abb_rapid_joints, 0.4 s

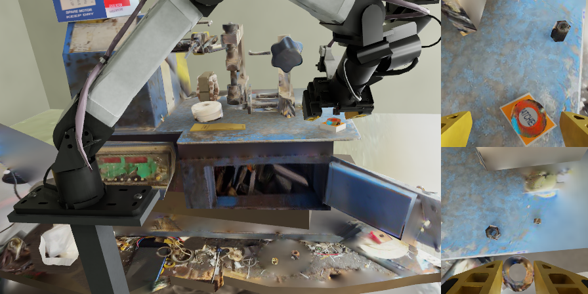R joints 7 130 101 -54 -39 -76, 443 -149 329, 3 64 -77, 100 -7 -2, 23. L joints -64 138 108 -51 -40 -71, 314 -80 297, 64 18 -75, 21 -98 -6, 68. Camera -409 4 545, 90 19 -40, 17 -98 -9
T_ROB_R: MoveAbsJ [7.4,129.5,101.4,-54.1,-38.5,-75.6], vmax, fine, tool0;
T_ROB_R: g_MoveTo 23.0;
T_ROB_L: MoveAbsJ [-63.8,137.9,107.8,-51.2,-40.5,-71.5], vmax, fine, tool0;
T_ROB_L: g_MoveTo 68.0;

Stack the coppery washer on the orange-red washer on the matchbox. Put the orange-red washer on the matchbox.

T_ROB_R: g_MoveTo 17.9;
T_ROB_L: MoveAbsJ [-71.7,131.5,102.2,-53.5,-44.6,-81.2], vmax, fine, tool0;
T_ROB_L: g_MoveTo 67.6;
